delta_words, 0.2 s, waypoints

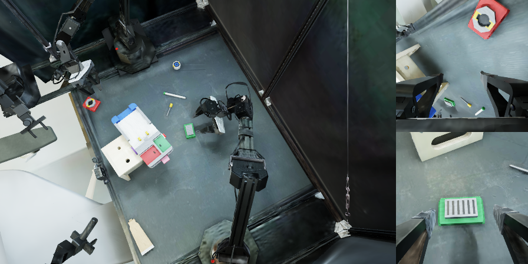R -6 974 341, -84 51 -19, -22 1 98, 59. L -400 931 459, 28 84 -46, -2 48 87, 58. Camera 1037, 0 95 30, 100 0 0

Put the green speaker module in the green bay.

R left 1 down 1 near 2 tipnear 1 open 1 L left 19 down 3 away 6 tipnear 1 ccw 13 tipleft 16 open 1
